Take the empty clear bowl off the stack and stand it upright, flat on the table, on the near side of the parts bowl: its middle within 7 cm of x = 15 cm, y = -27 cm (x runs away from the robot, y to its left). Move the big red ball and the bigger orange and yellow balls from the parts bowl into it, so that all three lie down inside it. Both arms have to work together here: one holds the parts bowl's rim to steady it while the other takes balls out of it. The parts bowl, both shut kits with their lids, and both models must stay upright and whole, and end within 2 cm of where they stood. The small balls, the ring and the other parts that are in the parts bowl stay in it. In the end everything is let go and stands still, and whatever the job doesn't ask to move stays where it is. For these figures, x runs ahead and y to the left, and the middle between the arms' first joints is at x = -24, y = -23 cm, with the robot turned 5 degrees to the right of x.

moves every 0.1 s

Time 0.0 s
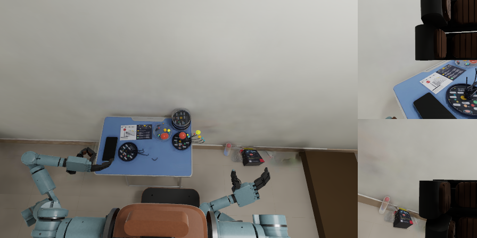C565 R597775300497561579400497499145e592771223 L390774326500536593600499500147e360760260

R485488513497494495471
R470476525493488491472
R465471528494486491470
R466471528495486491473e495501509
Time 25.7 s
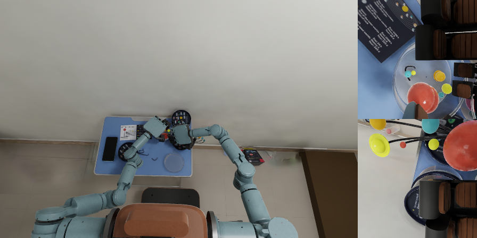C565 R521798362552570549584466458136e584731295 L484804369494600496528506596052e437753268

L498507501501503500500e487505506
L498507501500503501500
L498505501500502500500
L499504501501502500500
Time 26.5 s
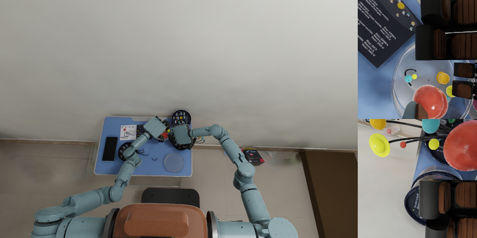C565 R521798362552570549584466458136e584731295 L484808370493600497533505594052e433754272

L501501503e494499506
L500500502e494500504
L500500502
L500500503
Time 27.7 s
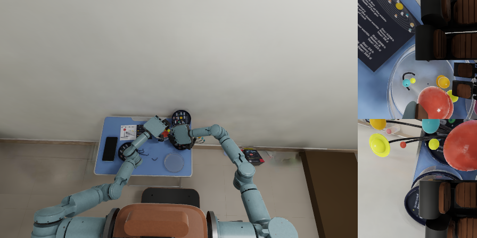C565 R521798362552570549584466458136e584731295 L483809372493600497533505594052e431753274

L500501498
Le495503500
Le495502501
hold
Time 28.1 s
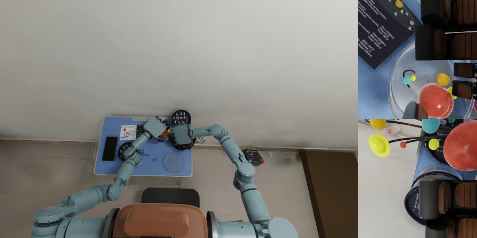C565 R521798362552570549584466458136e584731295 L484809371493600497533505594052e430754274

hold
hold
hold
hold
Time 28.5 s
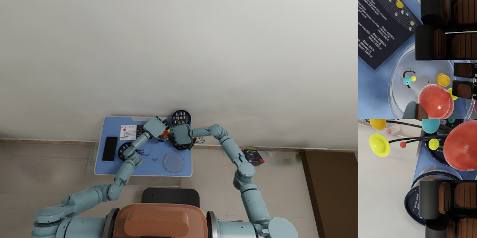C565 R521798362552570549584466458136e584731295 L484809371493600497533505594052e430754274

R500501500 L500500500500501500475
R500502500 L500500500500501500475
hold
hold
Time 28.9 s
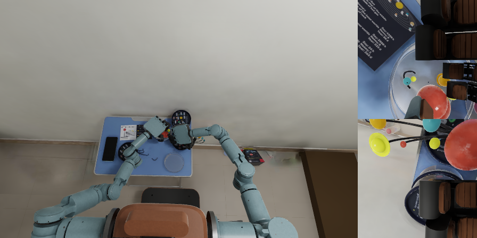C565 R521798362552570549584467458137e584731295 L484809371493600497533505594029e430754274

hold
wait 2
L500501500500499500519
L500501499500498500519
L502500499500497500509
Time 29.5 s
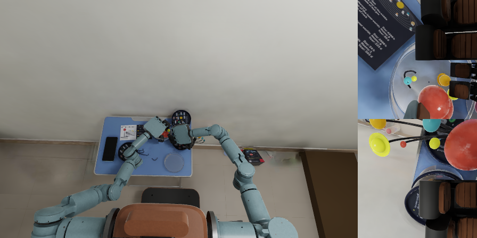C565 R521798362552570549584467458137e584731295 L484809371493600497532505595044e431754273

L502501499500496500500
L502501498500496500500
L502501498500496500500
L502501499499496500500
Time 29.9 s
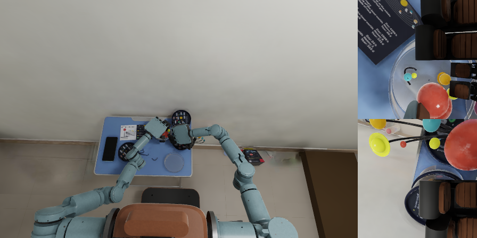C565 R521798362552570549584467458137e584731295 L484809371492600497527505596045e434753271

L501501499
hold
hold
hold
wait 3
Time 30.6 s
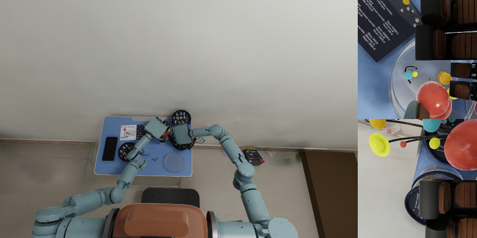C565 R521798362552570549584467458137e584731295 L485809371492600496526505596045e435753270

L500500500500499500472
L500500500500499500472
L501500500500500500493
hold
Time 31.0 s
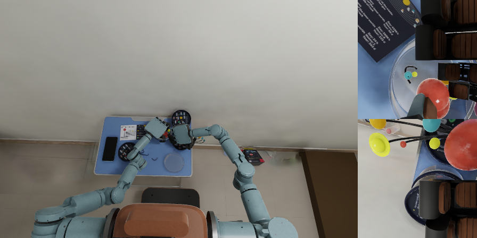C565 R521798362552570549584467458137e584731295 L485809371492600496525505597021e435753270

hold
hold
hold
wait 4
L500494500
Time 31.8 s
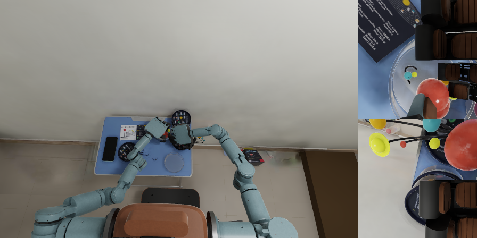C565 R521798362552570549584467458137e584731295 L485809371493600496525506597021e435753270

L500488500
L499481500
L499475500
L498486500
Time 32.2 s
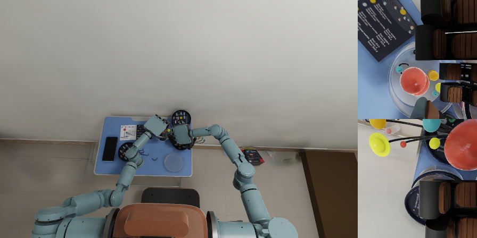C565 R521798362552570549584467458137e584731295 L485800371493600496525506597016e433756267

L498498500
hold
hold
hold
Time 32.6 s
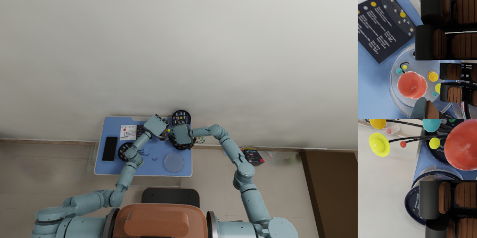C565 R521798362552570549584467458137e584731295 L485800371493600496525505597017e433756267

hold
hold
L497503499501499503515
L493506499501498506515
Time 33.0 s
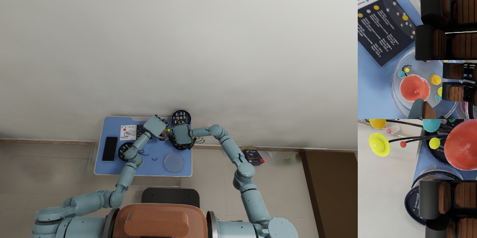C565 R521798362552570549584467458137e584731295 L483802371489599497524506597027e433756266

L495506499500498505507
L495505499501498504516
L495505499501499504515
L496505499500499504507e495503498
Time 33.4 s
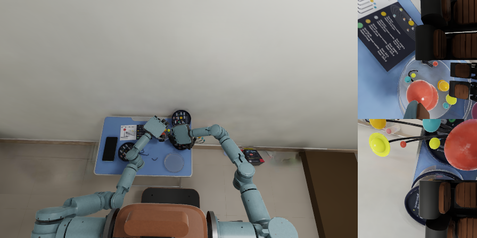C565 R521798362552570549584467458137e584731295 L481804370482598498521506598044e434757264

L496504499501499503500e495503498
L496504499501499503500
L497504499500499503500
L497503499501499503500
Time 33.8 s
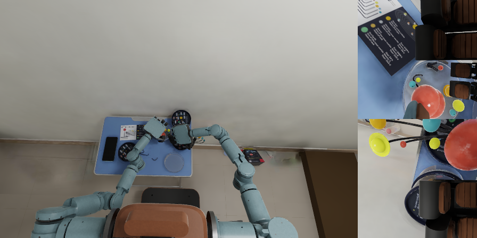C565 R521798362552570549584467458137e584731295 L479806370477597499519505598045e433757264

L497503499501499503500
L498503499500499502500
L498502500500499502500
Le494502501
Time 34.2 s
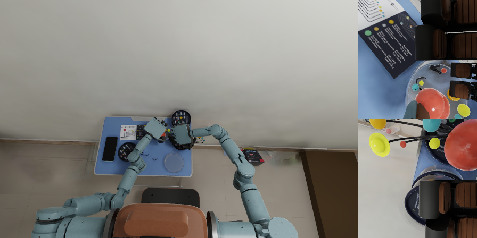C565 R521798362552570549584467458137e584731295 L478806370474596499517505598045e434757263

L501501501e494502503
L501502502
L501501502
L501500502
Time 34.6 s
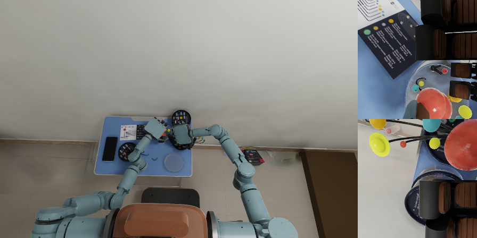C565 R521798362552570549584467458137e584731295 L478807371473596499517506598045e434757264

L501501502
L501501502
L501501502
L501500502
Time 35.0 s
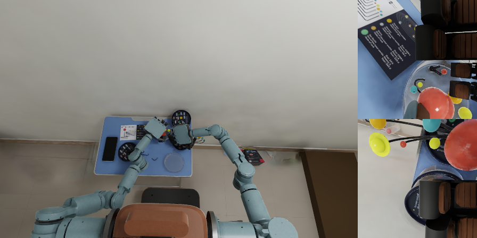C565 R521798362552570549584467458137e584731295 L478808371473596499517506598045e435756265

L501501501
L501502501e497500502
L501501501e496501503
L501501501
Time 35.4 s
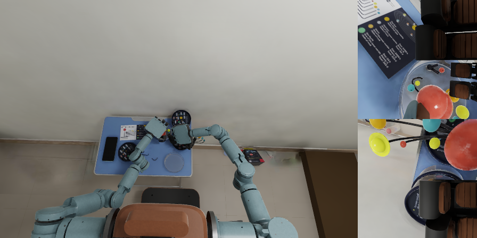C565 R521798362552570549584467458137e584731295 L479808372473596500517505598045e434755266

L501502501
L500502501
hold
hold
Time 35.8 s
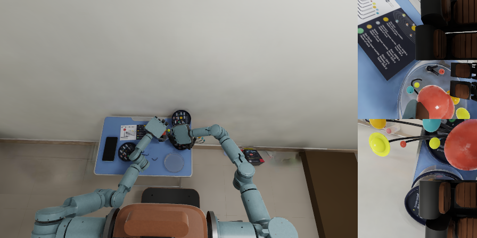C565 R521798362552570549584467458137e584731295 L479809372473596500517505598045e435755266

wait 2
L500500499500500501506
L499500499500500502506
L498499499501499503500
L498499499
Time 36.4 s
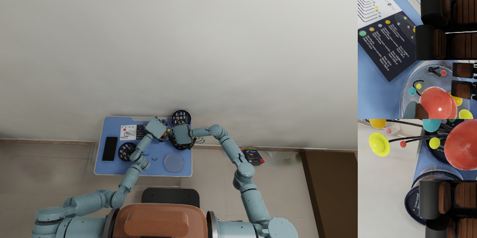C565 R521798362552570549584467458137e584731295 L478809372470596500517505598049e435755266

Le496502500
Le495502501
hold
hold
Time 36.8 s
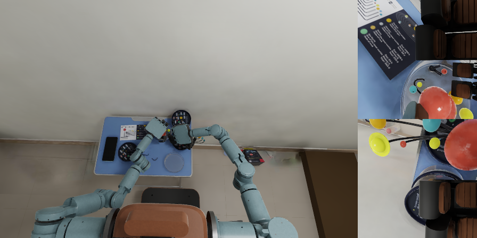C565 R521798362552570549584467458137e584731295 L478809372471596500516505599050e435755265

hold
L500500500500500500472
L500500500500500500472
L500500500500500500495
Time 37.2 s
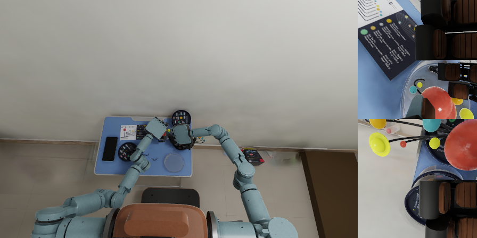C565 R521798362552570549584467458137e584731295 L478809372471596500516505599024e435755265

hold
hold
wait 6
L500498500
L500496500
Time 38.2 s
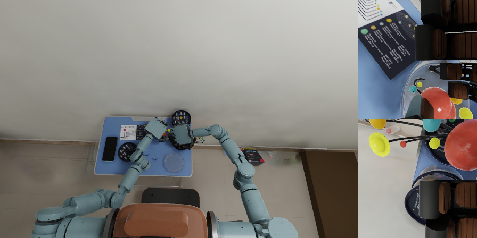C565 R521798362552570549584467458137e584731295 L478808371471596499516506599026e434756265

L500494500
L500492500
L499495501e487505503
Le492502503
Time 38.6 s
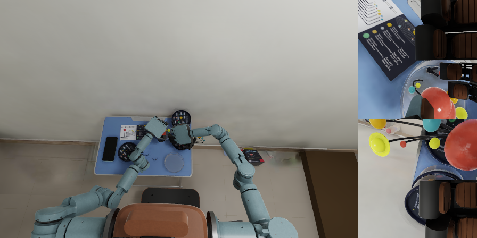C565 R521798362552570549584467458137e584731295 L478806372471596500516505599026e430758266

hold
hold
hold
L500488500e473506510
L501476500e448506524
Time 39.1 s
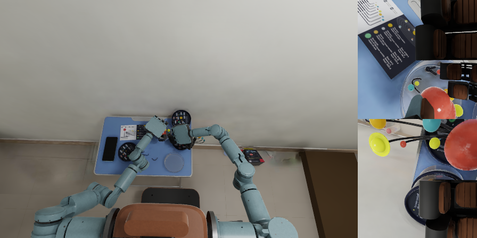C565 R521798362552570549584467458137e584731295 L479803371473596497516507599026e423759268

L494471483500504501500e419503530
L486469464501507502500e415500522
L486472452499508500500e426496513
L490475453499508500500
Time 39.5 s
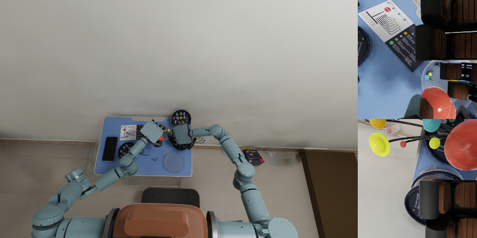C565 R521798362552570549584467458137e584731295 L475790356473596500524507597026e394759277

L498472458500508499500
L506471458500508498500
L515470459499508498500
L519472460499508498500e493485515
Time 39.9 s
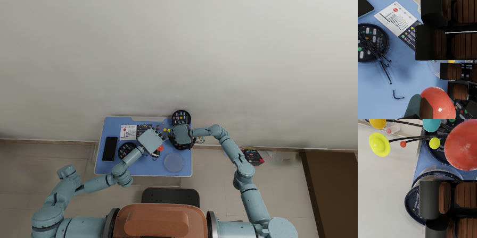C565 R521798362552570549584467458137e584731295 L478777338476597501536508593026e385755279

L521471461499508498500e497484517
L520471462500509499500
L513483478500505498500
L503496495
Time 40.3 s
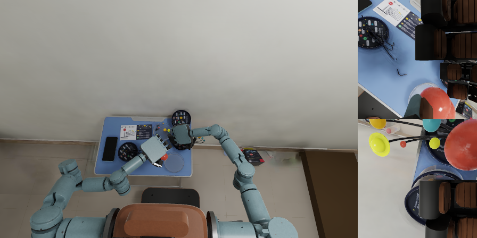C565 R521798362552570549584467458137e584731295 L485768325478598503545507589026e386752284

hold
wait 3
L504503501500501500500e503503498
L513511503501503500500e512512489
L522521504501504499500e522523477
